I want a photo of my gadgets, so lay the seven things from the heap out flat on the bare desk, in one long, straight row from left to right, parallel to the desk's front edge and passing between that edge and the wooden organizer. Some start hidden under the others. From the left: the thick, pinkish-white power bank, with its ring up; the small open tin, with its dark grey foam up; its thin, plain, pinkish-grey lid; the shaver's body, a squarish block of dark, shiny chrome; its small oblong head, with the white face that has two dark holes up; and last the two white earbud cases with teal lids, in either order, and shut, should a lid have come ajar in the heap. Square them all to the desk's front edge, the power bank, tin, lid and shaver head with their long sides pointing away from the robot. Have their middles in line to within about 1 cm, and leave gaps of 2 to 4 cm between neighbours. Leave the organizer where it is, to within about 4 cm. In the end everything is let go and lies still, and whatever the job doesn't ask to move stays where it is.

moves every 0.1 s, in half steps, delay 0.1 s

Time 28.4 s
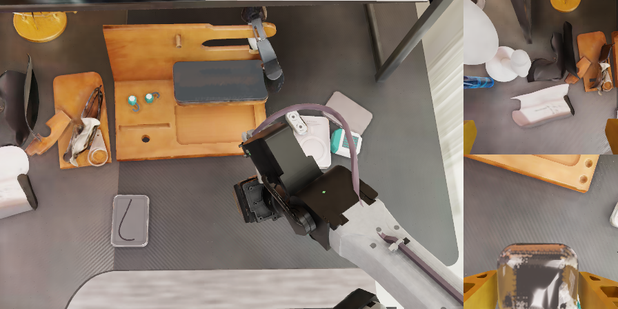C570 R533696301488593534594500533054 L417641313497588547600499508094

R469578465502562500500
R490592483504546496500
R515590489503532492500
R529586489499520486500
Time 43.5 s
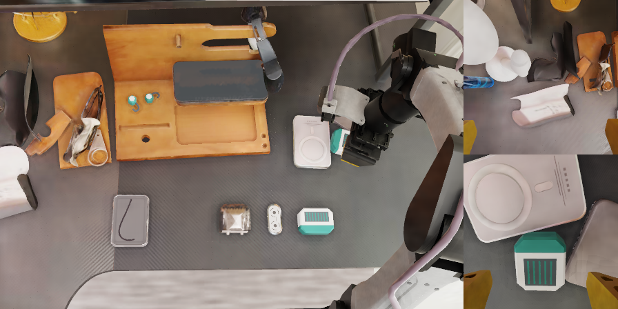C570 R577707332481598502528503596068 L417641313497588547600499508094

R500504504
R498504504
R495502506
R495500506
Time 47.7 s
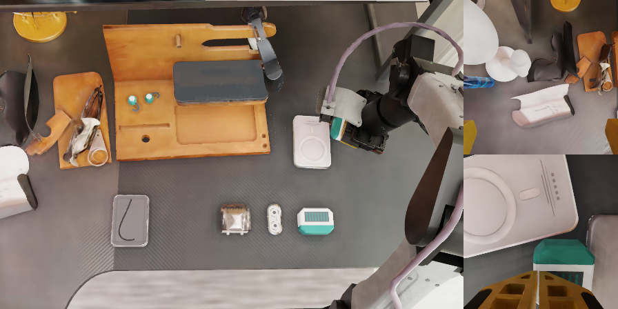C570 R576712334477597507528500596000 L417641313497588547600499508094

R504522480490500495500
R504520480490500495500
R509500491490500495505
R514478501490500495500
R517458492492500495500
R518438486
R514440499506500497500
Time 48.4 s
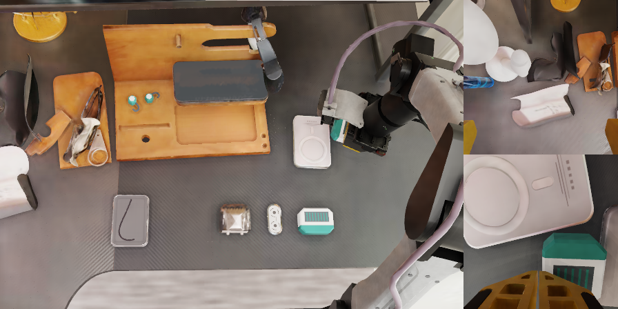C570 R577712331478598499528508596000 L417641313497588547600499508094

R510442517514500497500
R508446525516498498500
R506452521516500498500
R506452521516500498500
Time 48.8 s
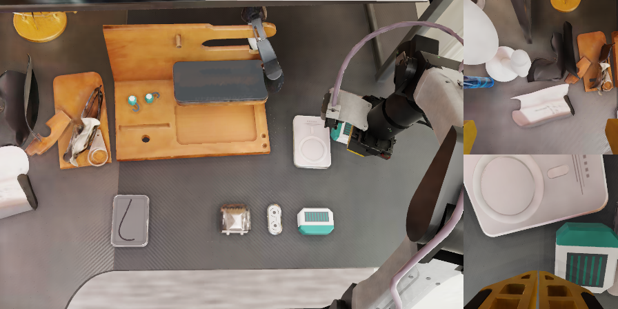C570 R578710329478598496528510595000 L417641313497588547600499508094

R504452521514500497500
R504460519512500499500
R501478512508500499500
R498494502
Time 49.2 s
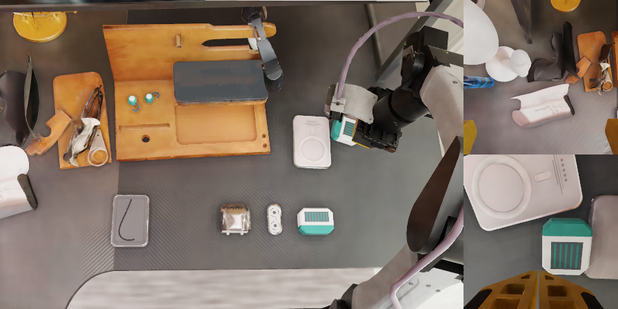C570 R579705331480598503528503596000 L417641313497588547600499508094

hold
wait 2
R498500498500500502540
R498500498500500502540
R498500498500500502540
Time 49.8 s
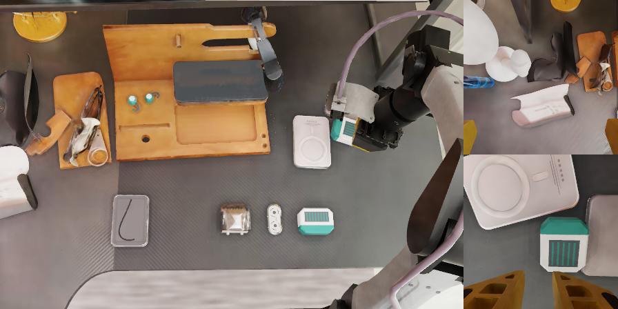C570 R579704332480598503528502596029 L417641313497588547600499508094

R498500498500500502529
R498502498500500502518
R498502498498500502505
hold
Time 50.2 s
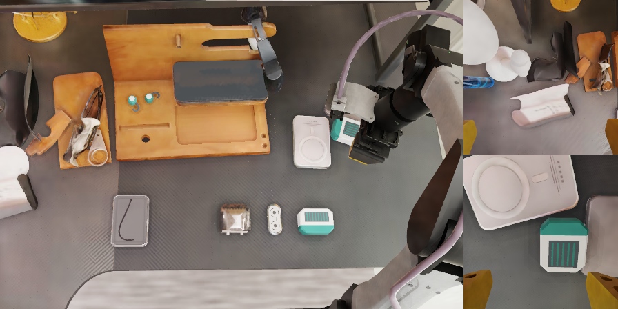C570 R579704332480598504528502596068 L417641313497588547600499508094

hold
hold
R498510520
R494516540500502500500
R494530544
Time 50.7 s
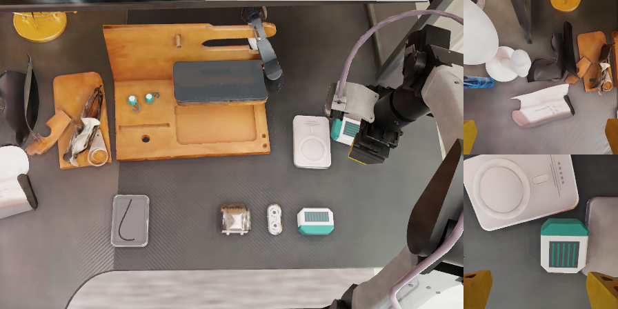C570 R579704333479598504528502596068 L417641313497588547600499508094

R493546531496504500500
R492548521496504500500
R493542513
R493532505
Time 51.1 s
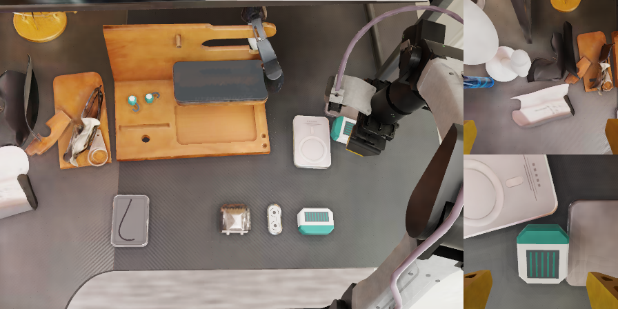C570 R579707337479598505529501596068 L417641313497588547600499508094

R492528501494502501500
R490528497492502501500
R490528497492502501500
R492526497494502501500
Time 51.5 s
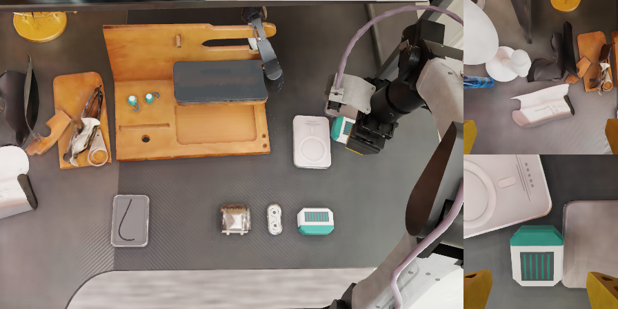C570 R580708338480598506530500595068 L417641313497588547600499508094

R492524497494502501500
R492520497494500499500
R494514495
R498508498
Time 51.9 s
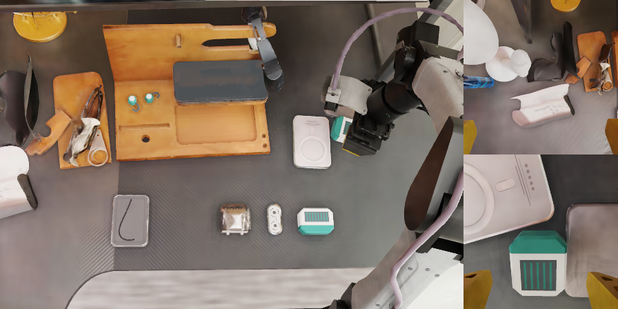C570 R579710338479598504530503595068 L417641313497588547600499508094

R502504498
R502504498
R502502498
R502502496
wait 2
R502512498
R500522498
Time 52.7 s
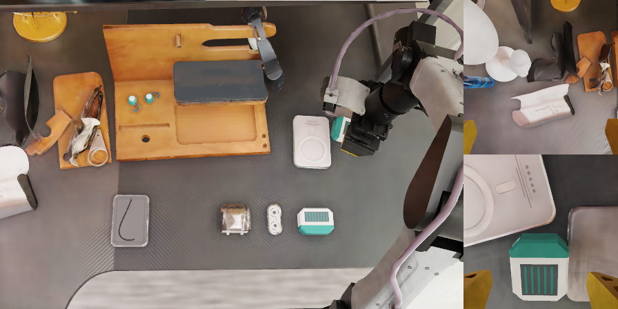C570 R578711338480598503530503595068 L417641313497588547600499508094

R500524498
R501522494
R500512498
R500504498
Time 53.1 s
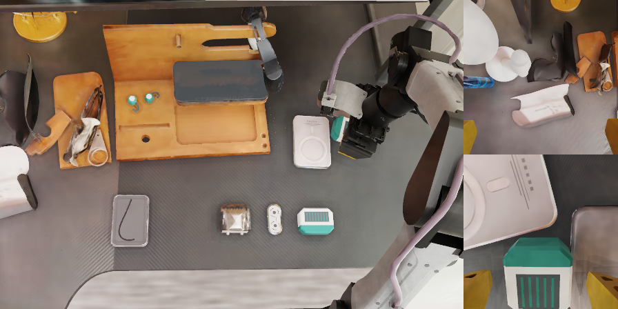C570 R579714338480598503530503595068 L417641313497588547600499508094

R500502500500500502495
R500502500500500500495
R500500500500500500490
R500500500500500500490
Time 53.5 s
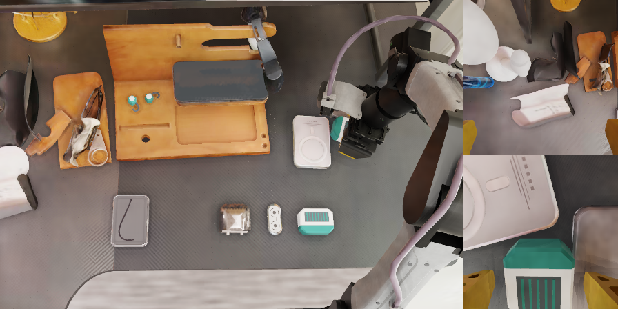C570 R579715338480598503530503595062 L417641313497588547600499508094

R500500500500500502490
R500500498500500502490
R500500500500500500490
R498500500500500500490
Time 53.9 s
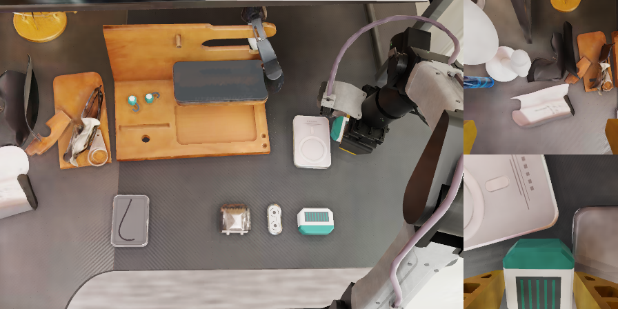C570 R579715338480598503530503595046 L417641313497588547600499508094

R500500500500500500490
R500500500500500500495
R500500500500500500495
R503478510500500500495
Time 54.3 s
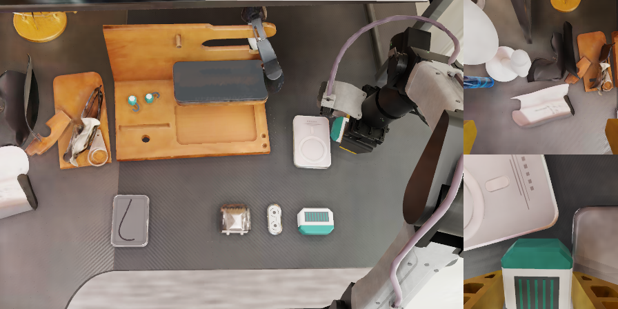C570 R579715338480598503530503595044 L417641313497588547600499508094

R508458521500500500505
R505436515
R501422512508500499500
R499436506510500499500
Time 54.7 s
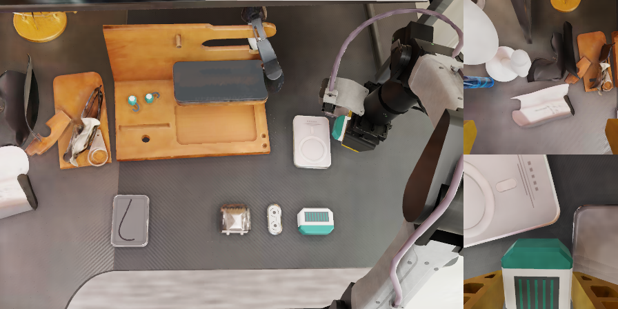C570 R578712336479598498530508595044 L417641313497588547600499508094

R502442516514500497500
R504450524516500498500
R504456522514500497500
R504458521514500497500
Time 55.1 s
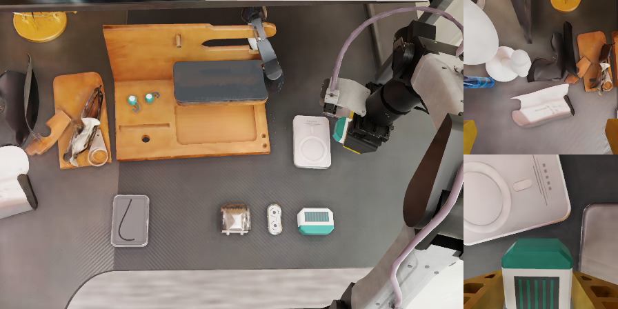C570 R578710335479598498530509595044 L417641313497588547600499508094

R504458521514500497500
R502462518512500499500
R501474514508500499500
R499490506
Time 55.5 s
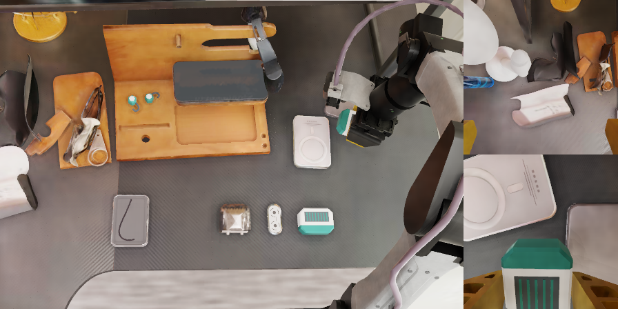C570 R579705338480598503530503595044 L417641313497588547600499508094

hold
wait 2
R500500478500514502500
R502498458500526502500
R502498424498554502500
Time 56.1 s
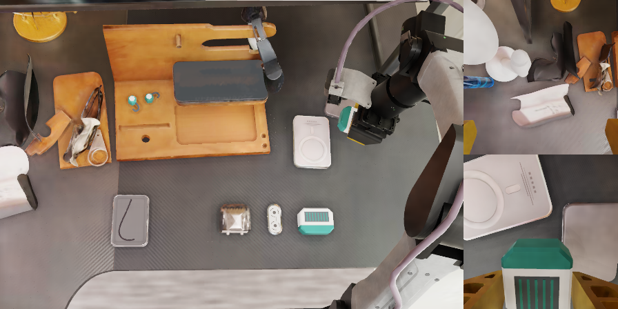C570 R578704337480598505532502595044 L417641313497588547600499508094

R507502408496580502500
R510506399494600503500
R514508401494610503500
R516512403492616503500
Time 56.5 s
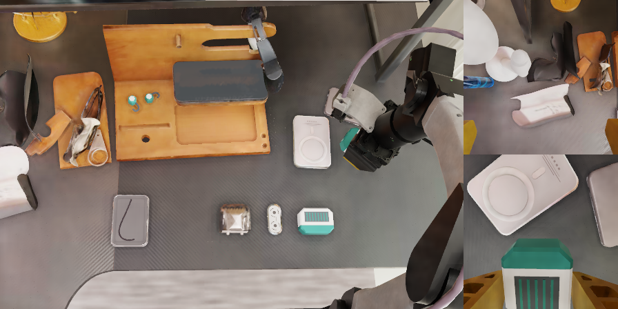C570 R578701324483597514563500577044 L417641313497588547600499508094

R516516403492618503500
R519526395490616501500
R520536387490614501500
R520556404492584501500
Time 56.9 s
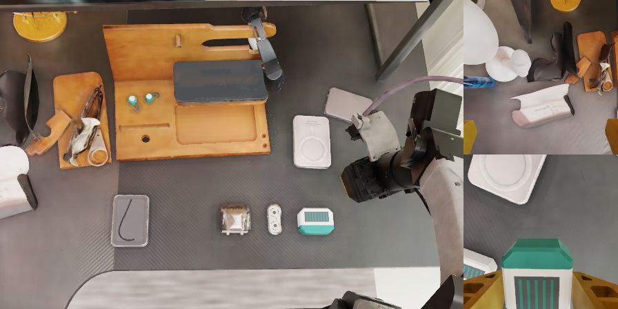C570 R579700309491597521594502533044 L417641313497588547600499508094

R520570424492556499500
R515574451490530499500
R507572467490516499500
R506558479492508499500
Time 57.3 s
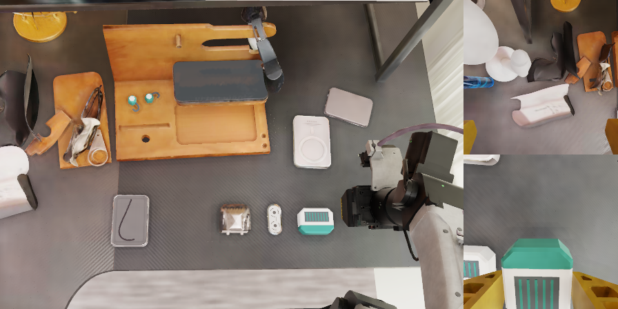C570 R580706300496597523600503506044 L417641313497588547600499508094

R504552476488506499500
R505542474488504499500
R504534476488504499500
R504528478488504499500
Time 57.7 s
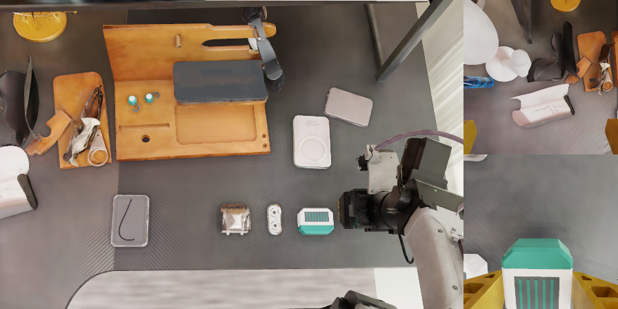C570 R581711300497597524600503504044 L417641313497588547600499508094

R504528480490504499500
R504526480490504499500
R504526480490504497500
R504522482490504499500
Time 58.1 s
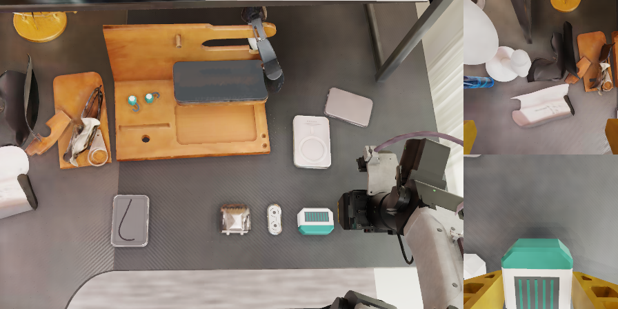C570 R581712299497597523600503503044 L417641313497588547600499508094

R503514488494502497500
R502506496
hold
hold
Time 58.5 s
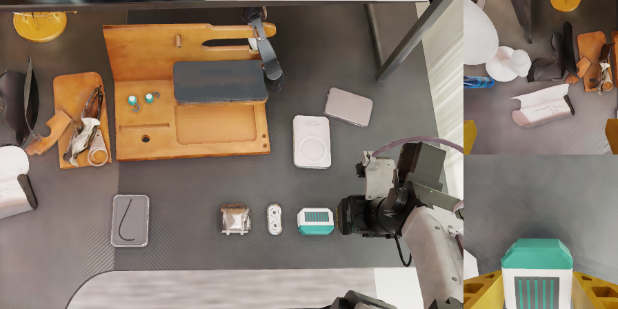C570 R581714297498598520600502502044 L417641313497588547600499508094

hold
R498494500500500502514
R498490500500500502511
R503470512502500500505
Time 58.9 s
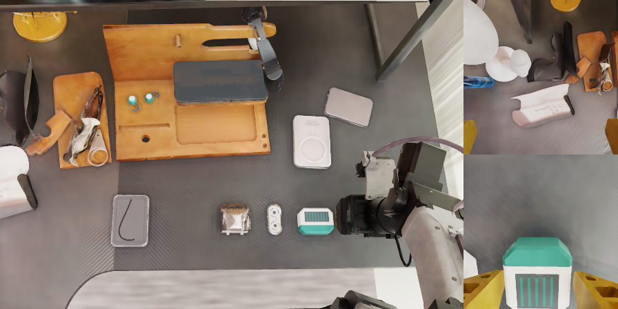C570 R581714297498598519600502502052 L417641313497588547600499508094

R508448523
R507420527506500499536
R502406520508500497536
R484416537506500497517
